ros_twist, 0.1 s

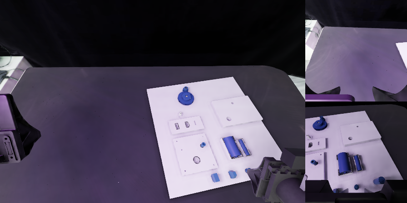R 247 -285 51, 75 -10 -66, -13 -99 1, 35. L 332 256 214, 74 2 -68, 1 -100 -2, 73. Camera 215 6 491, 55 -5 -84, -8 -100 1

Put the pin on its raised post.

right_twist: {linear: {x: -0.001, y: -0.011, z: 0.002}, angular: {x: 0.00, y: 0.01, z: -0.15}}
right_gripper: {position: 0.035}
left_twist: {linear: {x: 0.000, y: 0.000, z: 0.000}, angular: {x: 0.00, y: 0.00, z: 0.00}}
left_gripper: {position: 0.074}
